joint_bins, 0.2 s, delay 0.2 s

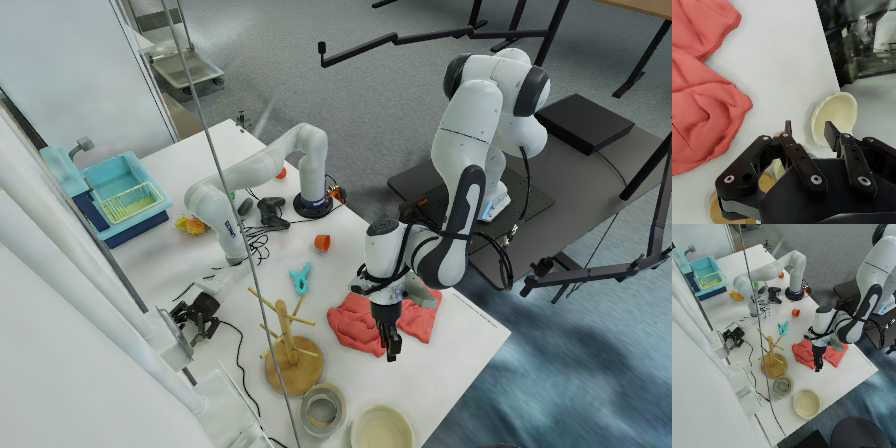R joints 14 29 10 -114 39 156 6, 609 290 145, 15 42 -90, 29 85 44, 46. Camera 912 525 1049, -35 -55 -76, -85 53 0

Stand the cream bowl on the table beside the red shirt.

129 135 128 136 128 130 130 132
